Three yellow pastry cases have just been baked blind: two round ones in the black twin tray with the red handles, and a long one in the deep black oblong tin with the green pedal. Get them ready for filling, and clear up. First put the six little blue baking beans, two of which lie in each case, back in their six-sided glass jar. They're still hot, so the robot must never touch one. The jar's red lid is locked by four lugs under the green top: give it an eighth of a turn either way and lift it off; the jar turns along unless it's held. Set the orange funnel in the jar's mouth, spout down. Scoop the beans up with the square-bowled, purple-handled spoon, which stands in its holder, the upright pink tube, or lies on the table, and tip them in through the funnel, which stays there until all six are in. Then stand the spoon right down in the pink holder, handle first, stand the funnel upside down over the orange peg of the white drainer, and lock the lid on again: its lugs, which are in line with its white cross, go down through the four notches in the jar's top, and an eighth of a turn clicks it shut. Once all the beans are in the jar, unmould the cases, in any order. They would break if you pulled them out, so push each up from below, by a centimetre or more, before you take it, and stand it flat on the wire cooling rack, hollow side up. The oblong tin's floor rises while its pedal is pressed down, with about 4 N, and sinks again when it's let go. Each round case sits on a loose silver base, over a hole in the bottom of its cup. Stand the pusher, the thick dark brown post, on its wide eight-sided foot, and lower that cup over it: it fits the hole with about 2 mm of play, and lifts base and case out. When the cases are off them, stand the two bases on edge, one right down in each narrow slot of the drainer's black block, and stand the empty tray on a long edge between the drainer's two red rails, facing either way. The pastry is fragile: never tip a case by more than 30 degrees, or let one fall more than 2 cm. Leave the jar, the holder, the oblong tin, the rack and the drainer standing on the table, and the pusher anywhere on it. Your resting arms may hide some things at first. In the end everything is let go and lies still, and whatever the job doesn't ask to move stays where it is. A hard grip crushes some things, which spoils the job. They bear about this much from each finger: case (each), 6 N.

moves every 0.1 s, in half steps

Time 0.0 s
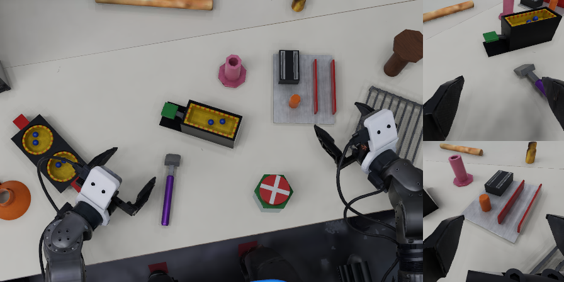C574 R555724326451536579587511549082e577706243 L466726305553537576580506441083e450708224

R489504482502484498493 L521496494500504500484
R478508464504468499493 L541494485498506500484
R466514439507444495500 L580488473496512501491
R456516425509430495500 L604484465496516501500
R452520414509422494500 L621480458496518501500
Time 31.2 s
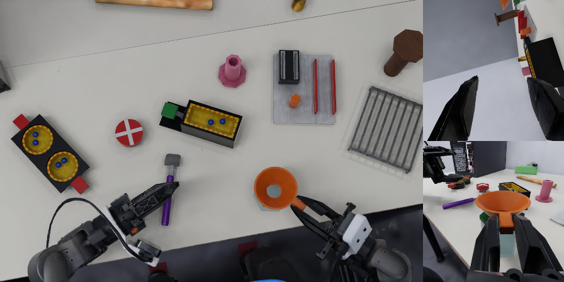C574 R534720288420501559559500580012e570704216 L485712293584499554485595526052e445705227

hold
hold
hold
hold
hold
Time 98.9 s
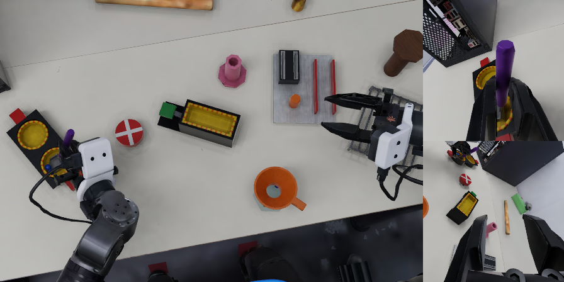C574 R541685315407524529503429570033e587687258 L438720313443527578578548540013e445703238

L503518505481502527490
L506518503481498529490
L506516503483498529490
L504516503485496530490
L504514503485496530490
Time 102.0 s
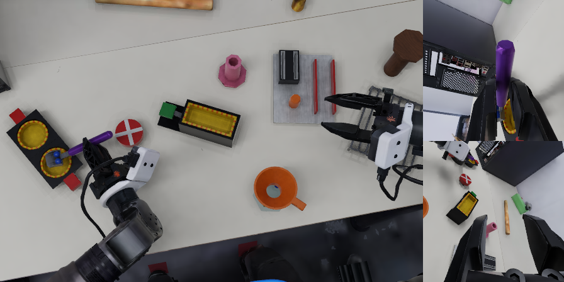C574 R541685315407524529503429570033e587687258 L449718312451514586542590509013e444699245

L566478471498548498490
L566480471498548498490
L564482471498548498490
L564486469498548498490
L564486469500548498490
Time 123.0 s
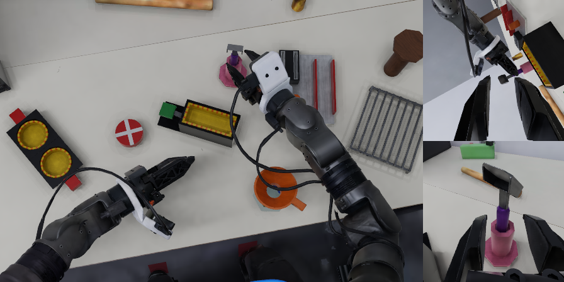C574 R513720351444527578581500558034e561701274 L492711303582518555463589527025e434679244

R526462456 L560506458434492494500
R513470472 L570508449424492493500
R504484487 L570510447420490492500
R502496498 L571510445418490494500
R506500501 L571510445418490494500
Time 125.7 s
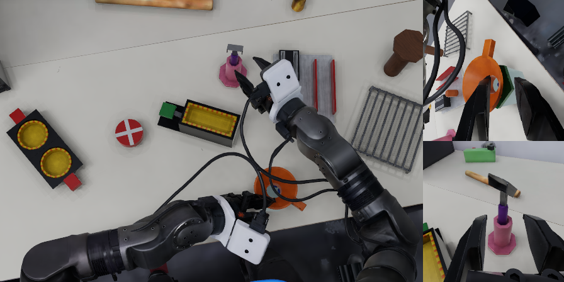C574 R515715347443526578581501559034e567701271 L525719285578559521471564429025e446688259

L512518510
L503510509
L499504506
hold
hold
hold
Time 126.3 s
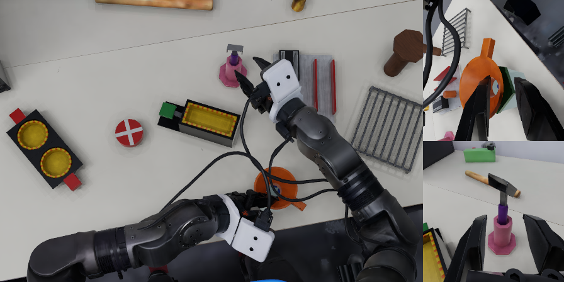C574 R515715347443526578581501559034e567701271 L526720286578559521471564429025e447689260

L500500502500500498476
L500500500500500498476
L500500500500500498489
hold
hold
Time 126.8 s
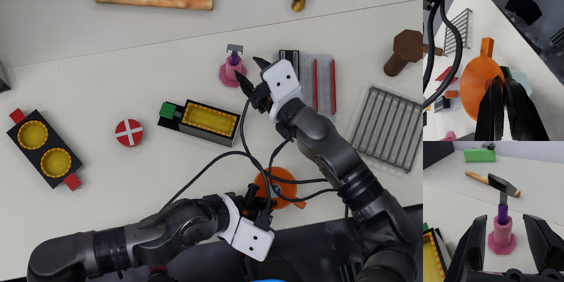C574 R515715347443526578581501559034e567701271 L526720286578558522472565429005e447689260

hold
hold
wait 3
R500500500500500500518 L500484500
R500500500500500500518 L500466500
R500500500500500500510 L496446510493496495496
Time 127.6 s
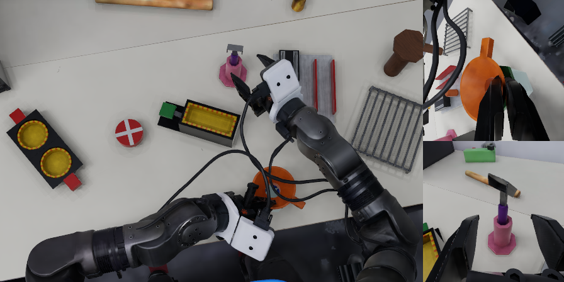C574 R515715347443526578581501559051e567701271 L525718286578559522472563428005e447689260

L497432520488492486496
L487424538472482473496
L481418551460476462496
L477422563451472455496
L476428565450470449496
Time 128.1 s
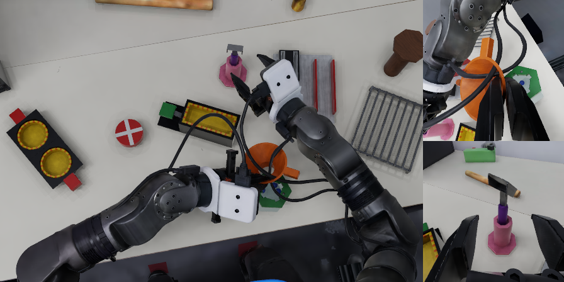C574 R515715347443526578581501559051e567701271 L521705295585548520496545411005e445687259

L476434567451470445496
L474436565451472443496
L474436565453472441496
L475438563456472439496
L475442561458472438496
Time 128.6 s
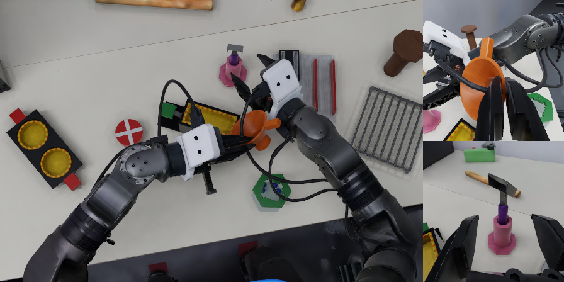C574 R515715347443526578581501559051e567701271 L516697307594523526525509404005e446691257

L473444560458472438496
R509492481501502508500 L471446562460472436496
R517488460499500516500 L469446564463470435496e529534499
R523474425496498536500 L465446571469466432496e536536500
R524452409497498552500 L464458565469472434496
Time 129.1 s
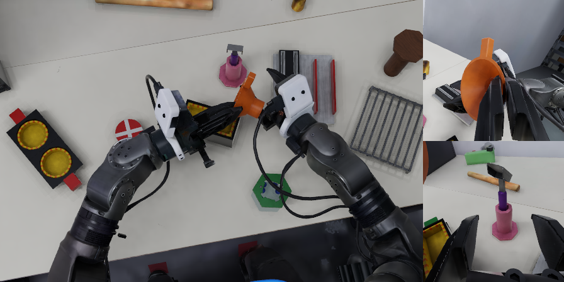C574 R520716338442522579582513556051e571703263 L510690320588489546538461416005e452699256

R527434413493502566500 L471470552476480443496
R519424424491504572500 L474478542482484450496
R513426435485506575500 L486482524493492470496
R508434441481506576500 L494484511498496486496
R505440450477506575500 L500484502
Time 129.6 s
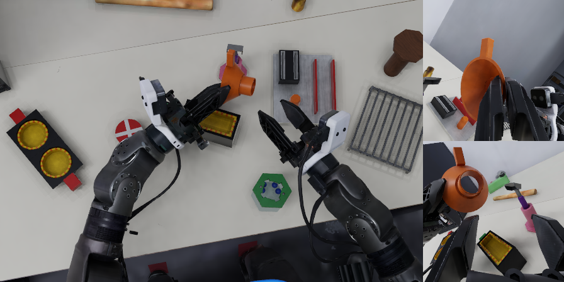C574 R524704323441501581566559547051e575707246 L506689326579474556534443426005e457702256

R502446454473506572500 L502482498
R493452468469506570500 L504484499
R483456481466504569500 L504484499
R473468501470502558500 L504486499
R467478515474500546500 L504490499
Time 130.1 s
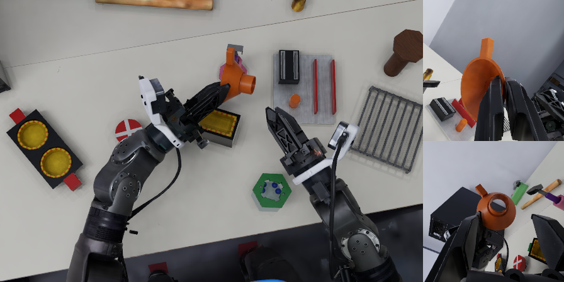C574 R522693320449490585531591529051e569712241 L506688326578473556534443425005e457702257

R474494512483498526500 L504492499
R481506503488498512500 L502496500
R489510496493498503500
R489506494
R491504494
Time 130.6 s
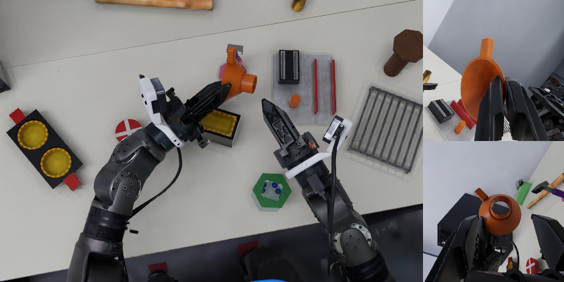C574 R521693321450491586524594523051e566713243 L507687326578472556533443425005e457702257

R491504494
R493504495
R495502495
R496502497
hold
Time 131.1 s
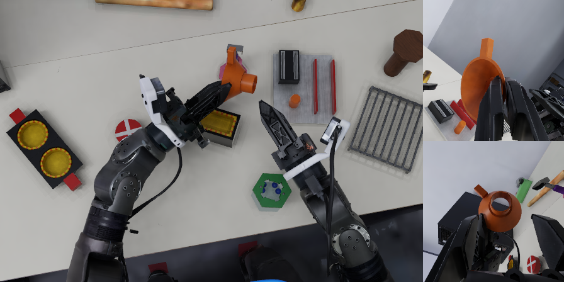C574 R520693321449492586523595523051e565713243 L507687326578472555533443425005e457702257

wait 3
R491496515
R483492527498504500500
R479494537
R483498540496506497500
R485502540
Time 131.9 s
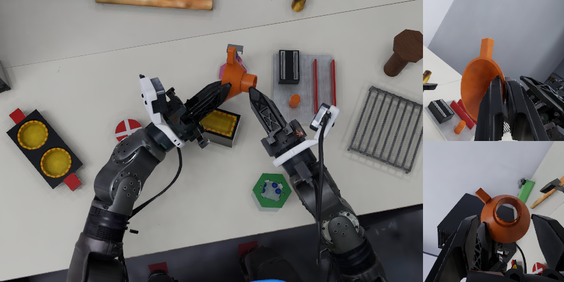C574 R515691326450492586522595522051e562714249 L507687327578472556533443425005e457702257

R485502538
R492504525
R498502512
R501500504
R501498504
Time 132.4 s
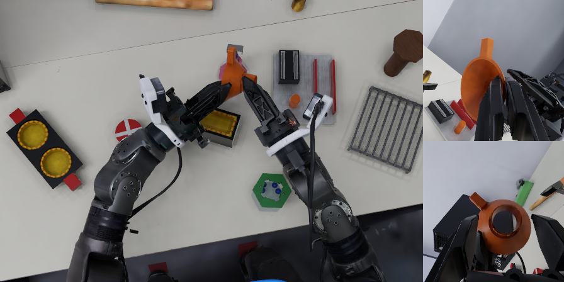C574 R514692330450493586523595521051e560714253 L507687327578472556533443425005e457702257

R501498504
R501496504
R502496502
hold
hold
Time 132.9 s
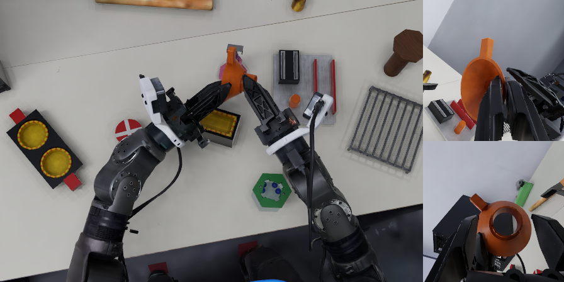C574 R514692330451493587524595521051e560714253 L507687327578472556533443425005e457702257

hold
R500500500502500500464
R500500500502500500464
R500500500500500500477
R500500500500500500488
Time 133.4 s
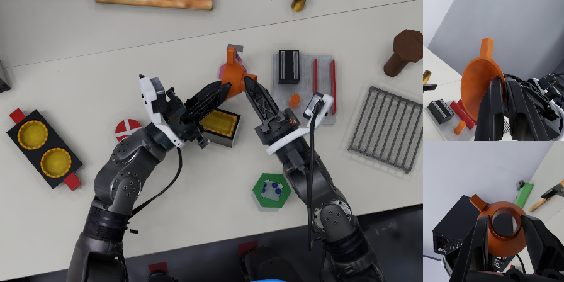C574 R514691330451493587524595522029e560714253 L507687326578472555533443425005e457702257

R500500500500500500488
R500500500500500500488
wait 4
L500502500500500500520
L500502500500500500520
L500500500500500500515
hold
hold
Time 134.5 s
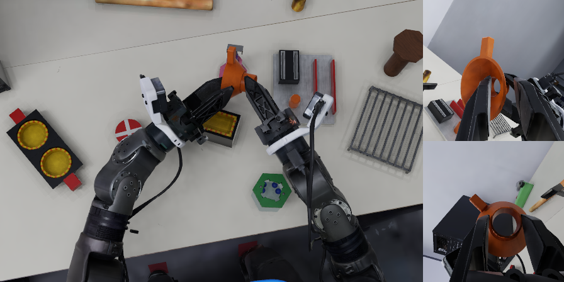C574 R514691330451493587524595522029e560714253 L507687326578472555533443425024e456702256

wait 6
L480506486
L462512475
L445514464
L444510460
R508510501501494484490 L462502473
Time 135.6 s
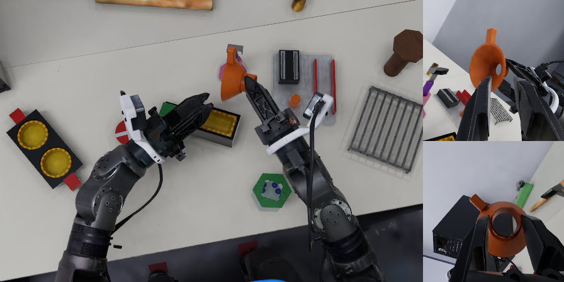C574 R514692330451493587525594522029e561713254 L498691321579474556534443425024e452703251

R515520505501488470490 L482496487
R527538511501480447490 L494494497
R532546514501474437490 L494496499
R538552515500472429490 L494498501
R540554515498472429490 L494498501
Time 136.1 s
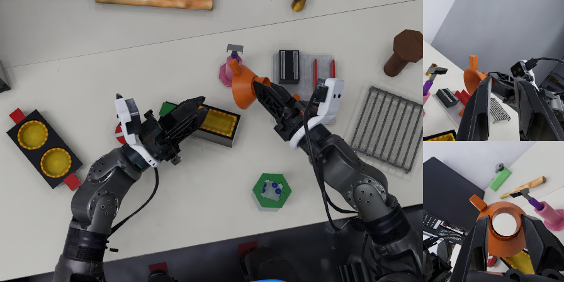C574 R521701332439516577559574531029e574704259 L497691320579472555533443424024e451703249

R542554515498472429490 L496500501
R544556516499472427490e526442539
R548560517499474425490e516446537
R550562517499474425490
R556562518499476423490
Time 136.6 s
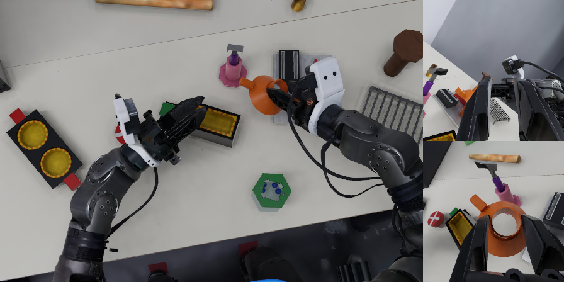C574 R528713335440550563580534549029e579691268 L497690320579472555533443424024e451703249

R556562516499476423490
R552554515500480433490
R548544515501486445490
R535524510502494468490
R525506510503500484490
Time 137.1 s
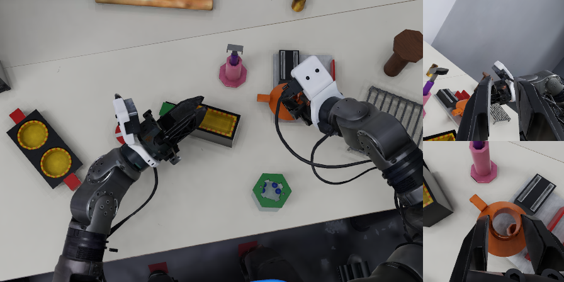C574 R535723336455571555579502562029e578684274 L497691320578472555533443425024e451703249

R516492511
R514486513502506500490
R512486512504506501490
R512486512504506501490
R508486512
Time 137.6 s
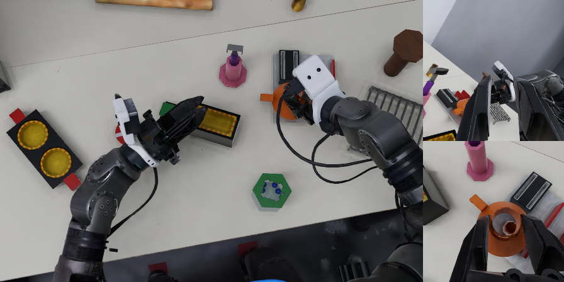C574 R537723337457572555579500561029e578684274 L497691320578472555533443425024e451703249

R505490507
R503494505
hold
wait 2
R500510500
R502520498500500502490
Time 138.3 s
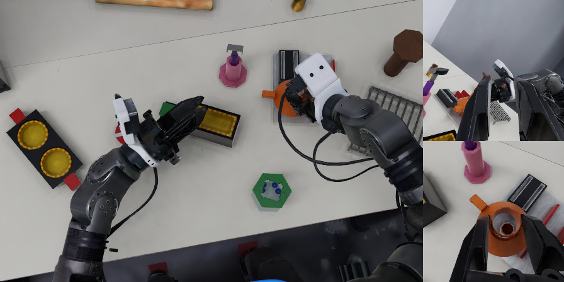C574 R537722338458571556580500560029e578684274 L497691320578472555533443425024e451703249

R502528498
R498534498
R498534500
R502536500
R506536501
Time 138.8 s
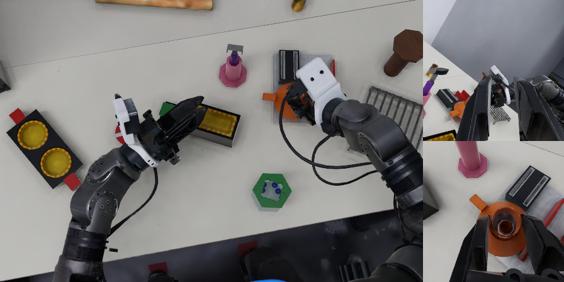C574 R538728338457570557580501559029e578686273 L497691320578472555533443425024e451703249

R506536501
R502526498
R500516498
R497510495
R497508495
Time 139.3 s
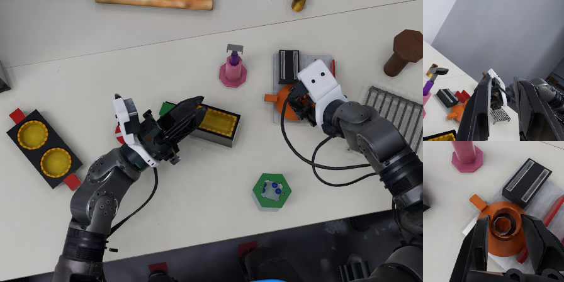C574 R539731339458570557581501559029e577688273 L497691320578472555533443425024e451703249

R497508495
R497508495
R497506495
R498504498
hold
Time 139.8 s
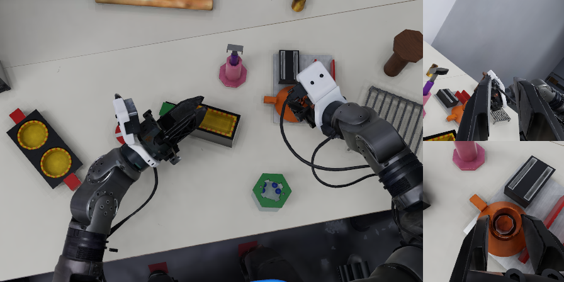C574 R539732338457571556580501560029e577688273 L497691320578472555533443425024e451703249

hold
R498500500500500500524
R500500500500500500524
R500500500500500500517
hold
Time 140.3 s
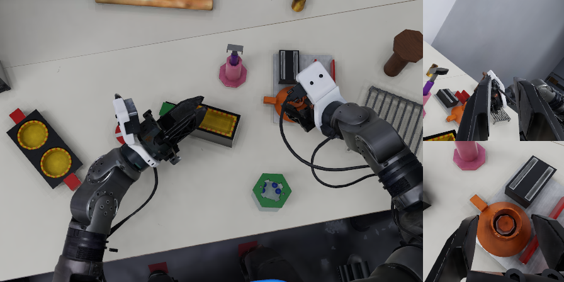C574 R539732338457571556580501560051e577688273 L497691320578472555533443425024e450703249

hold
hold
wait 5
R510482488 L486516498500496510540
R521466475 L470532497500490520540
R524448468 L446562493497480540529
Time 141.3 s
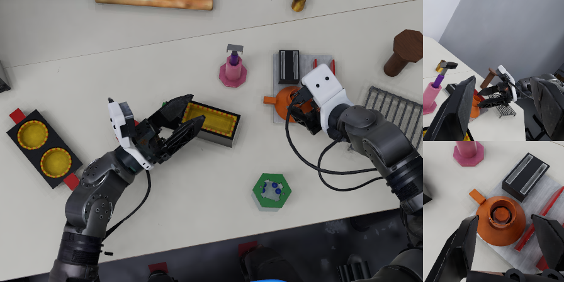C574 R542729336458571556580500560051e580686271 L493695319578479559540445427061e448702247

R518438469 L432576492497476552509
R508456479 L420586492493470562500
R500478490 L418586494493468564500
R496494497 L416588491493464564500
L416586491495464564500
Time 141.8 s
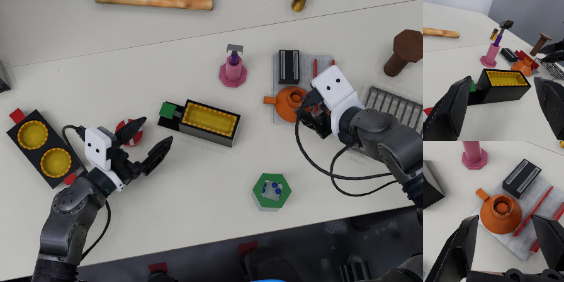C574 R543723332457571556580500561051e583682268 L475714316564517575576466444066e441699237

L418584492494464566500
L418582492493464566500
L432568494492470556500
L444556494494476546500
L466534496497486528500
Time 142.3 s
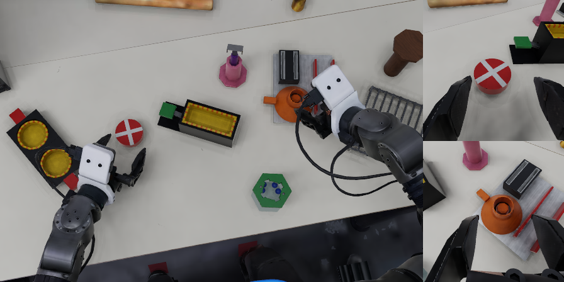C574 R543722332457571556580501560051e583682268 L461729315534541585593497464066e440698232

L481518495498494514500
L490506498499498506500
L494504499
L494504499
L494502499
L496502499
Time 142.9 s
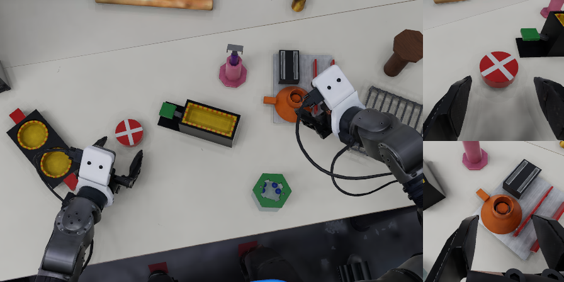C574 R543722332457571556580501560051e583682268 L460730314532542585594500465066e440698232

L496502499
hold
hold
hold
L504506511
L508514524
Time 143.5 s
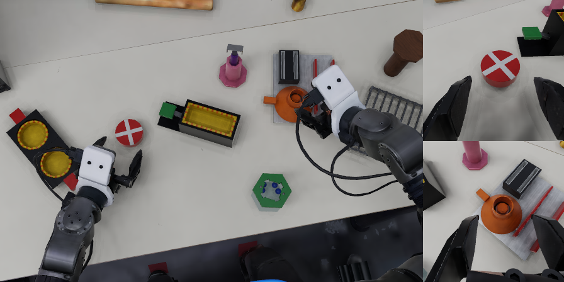C574 R543722332457571556580501560051e583682268 L460731315531543585594501465066e440699232

L513518533
L513518533
L513516531
L513516531
L509510520
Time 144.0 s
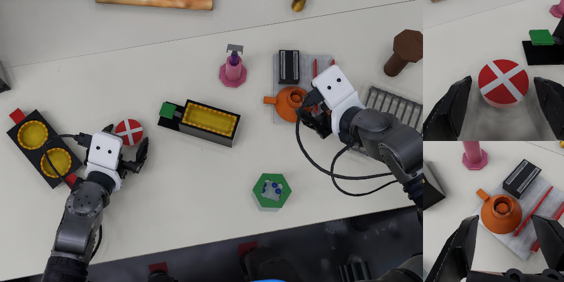C574 R543722332457571556580501560051e583682268 L462734322530543585594501466066e444701239

L505504509
L504498503
L506496503
L506496503
L506496503
L504496503
L504496503
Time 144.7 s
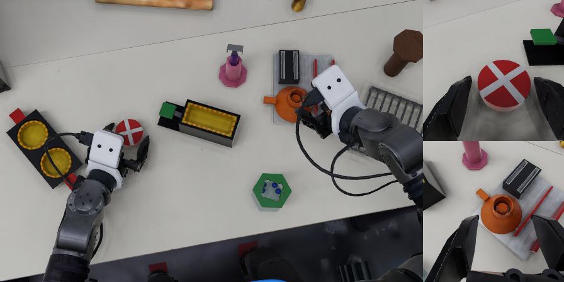C574 R543722332457571556580501560051e583682268 L462735323530543585594501466066e444702240

hold
hold
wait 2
L500500500500500500470
L500500500500500500470
L500500500500500500482
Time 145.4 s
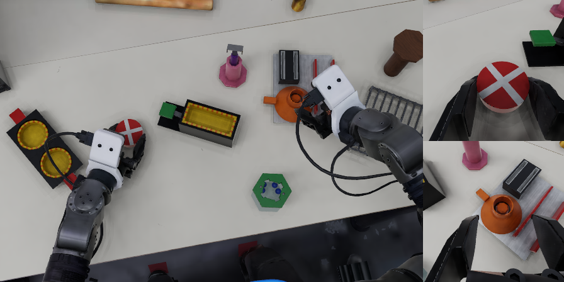C574 R543722332457571556580501560051e584682268 L463735323531543585594501465050e444701240

L500500500500500500487
L500500500500500500487
L500500500500500500487
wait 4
R517492487505496507524 L502482500
R533482473507490516524 L502464500
R540470448519474532513 L522448490500512500490
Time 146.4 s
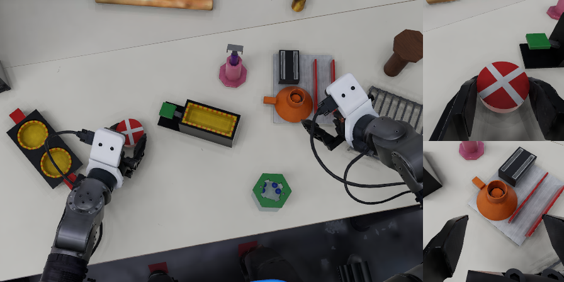C574 R548724329456571555580503560074e586681264 L463733322531544584594502465050e443701240

R532458433529462546500 L540440483502524498490
R513466417536448549500 L575442466502544498490
R492468419543440546500 L603444455500560498490
R477492411541432534500 L621456444500572498490
R473518398533428520500 L627468437498576500490
